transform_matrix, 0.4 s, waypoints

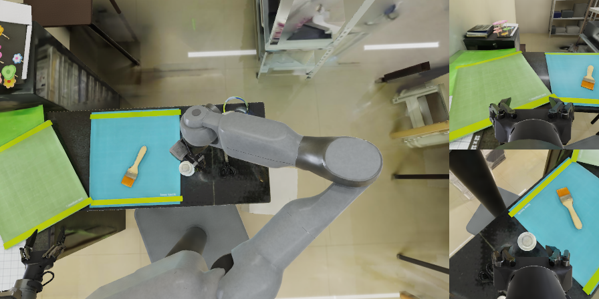R 324 -182 108, -13 28 -95, 90 44 1, 78. L 291 320 110, 77 -23 -59, -28 -96 1, 89. Camera 201 -270 1088, 12 -5 -99, -38 -92 0
right matrix: -0.424 0.896 -0.132 0.324 0.849 0.444 0.285 -0.182 0.314 0.009 -0.950 0.108; gripper: 0.078
left matrix: 0.568 -0.278 0.774 0.291 -0.153 -0.960 -0.232 0.320 0.808 0.013 -0.589 0.110; gripper: 0.089

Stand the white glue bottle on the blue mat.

right matrix: -0.422 0.896 -0.137 0.314 0.852 0.444 0.276 -0.169 0.308 -0.001 -0.951 0.053
